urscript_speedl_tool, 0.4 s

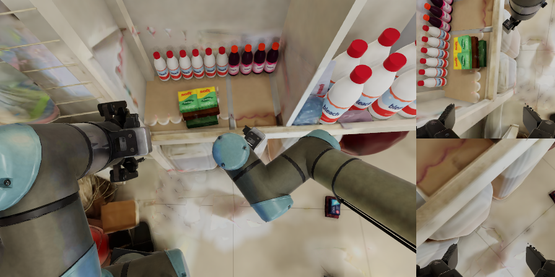R 64 755 214, 17 96 21, 75 1 -67, 87. L -189 468 186, 6 90 44, 11 43 -90, 88. Camera 1241, -7 93 36, 100 7 0

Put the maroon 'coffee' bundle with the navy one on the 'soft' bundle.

speedl(in_tool([-0.080, 0.302, 0.142, -0.18, 0.06, -0.77]), a=5) # right
rq_move(0) # right
speedl(in_tool([0.000, 0.000, 0.000, 0.00, 0.00, 0.00]), a=5) # left
rq_move(0) # left
